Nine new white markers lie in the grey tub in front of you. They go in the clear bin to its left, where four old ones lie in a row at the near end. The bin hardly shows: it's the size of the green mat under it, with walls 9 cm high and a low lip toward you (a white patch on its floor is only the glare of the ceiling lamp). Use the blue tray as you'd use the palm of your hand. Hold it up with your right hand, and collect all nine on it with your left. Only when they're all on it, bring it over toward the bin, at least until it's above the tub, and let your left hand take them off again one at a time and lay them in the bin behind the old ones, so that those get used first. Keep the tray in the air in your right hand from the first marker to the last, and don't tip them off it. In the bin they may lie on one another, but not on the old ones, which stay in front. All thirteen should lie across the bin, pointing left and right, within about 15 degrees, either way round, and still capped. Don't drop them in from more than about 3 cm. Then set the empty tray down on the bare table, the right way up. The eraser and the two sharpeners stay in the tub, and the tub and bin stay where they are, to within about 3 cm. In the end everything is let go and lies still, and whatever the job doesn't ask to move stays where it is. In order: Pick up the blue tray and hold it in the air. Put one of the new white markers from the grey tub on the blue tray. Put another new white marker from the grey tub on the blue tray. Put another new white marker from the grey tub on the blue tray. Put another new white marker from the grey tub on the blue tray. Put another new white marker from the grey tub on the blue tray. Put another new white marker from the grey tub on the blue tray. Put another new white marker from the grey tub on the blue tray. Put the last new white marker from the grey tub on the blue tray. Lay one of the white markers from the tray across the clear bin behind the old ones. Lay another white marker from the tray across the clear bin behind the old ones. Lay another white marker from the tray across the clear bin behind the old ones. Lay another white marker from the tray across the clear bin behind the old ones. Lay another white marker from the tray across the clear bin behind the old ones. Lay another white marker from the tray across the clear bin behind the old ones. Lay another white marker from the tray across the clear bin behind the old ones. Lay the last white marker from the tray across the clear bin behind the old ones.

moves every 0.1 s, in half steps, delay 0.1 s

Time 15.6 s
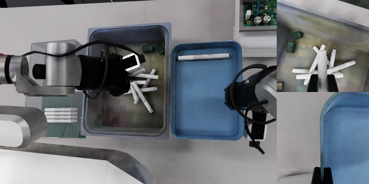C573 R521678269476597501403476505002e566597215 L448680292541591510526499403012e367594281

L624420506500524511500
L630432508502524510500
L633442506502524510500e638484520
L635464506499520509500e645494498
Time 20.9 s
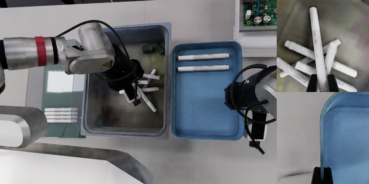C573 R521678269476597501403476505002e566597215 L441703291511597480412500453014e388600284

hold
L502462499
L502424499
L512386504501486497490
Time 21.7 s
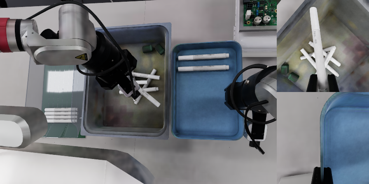C573 R521678269476597501403476505002e566597215 L446672288518596479428499431013e379585290

L590406461496440489500e510490505
L608450447495442487500
L620484443497444486490
L616528440498452488490
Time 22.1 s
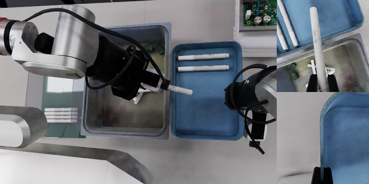C573 R521678269476597501403476505002e566597215 L465657280534593489468500405013e382584290

L606560442498458490504
L573580455498472494500
L546586469497488497500e542574458
L520572486e519554467
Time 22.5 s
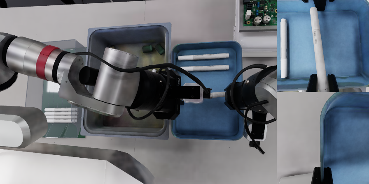C573 R521678269476597501403476505002e566597215 L484670271542591498494500400013e397597286

L505554492
L500528500
L499508498
hold
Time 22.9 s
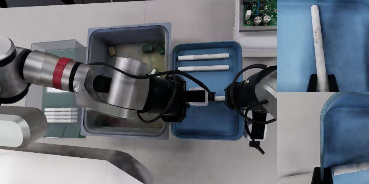C573 R521678269476597501403476505002e566597215 L486679270542591498496499400013e399604282

hold
hold
L499500498503500501514
L499500498503500501508
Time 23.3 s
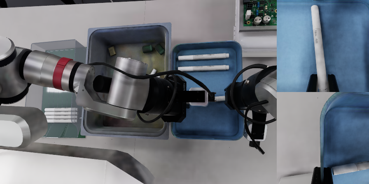C573 R521678269476597501403476505002e566597215 L486679270542591498496499400015e399604282

L496468500
L493438505
L459438537502522499500
L420454559501544502500
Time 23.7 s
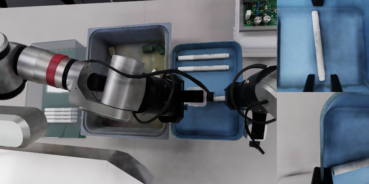C573 R521678269476597501403476505002e566597215 L483672270541591496491499400022e397600284

L414482567503550503500
L453498540503534501500e466476507
L453510533501536504500e479490502
L464506523501534502500
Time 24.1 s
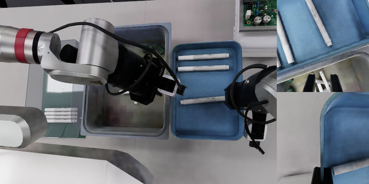C573 R521678269476597501403476505002e566597215 L469668279536592483458500409022e386590289

L456512536503538503500
L470510522501534502500
L455516534501540504500
L438526539503568503505
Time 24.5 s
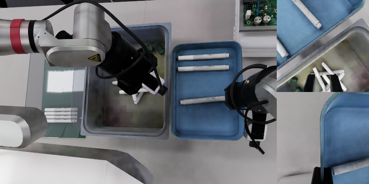C573 R521678269476597501403476505002e566597215 L461671284529592474434500425022e385589289

L428534551506572504505
L422548554503568503505
L415562557503562503500
L432570539501530504500
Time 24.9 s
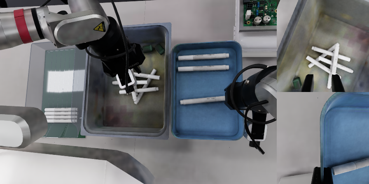C573 R521678269476597501403476505002e566597215 L446679295512593466405501470027e388591289

L454568524
L478540509
L494512500
hold
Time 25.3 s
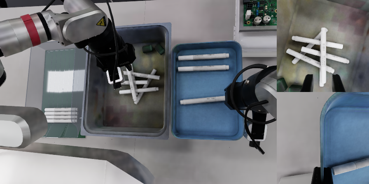C573 R521678269476597501403476505002e566597215 L438690300508593465403500477027e390596287

hold
hold
L501524485
L501546470
L499560468501502502500
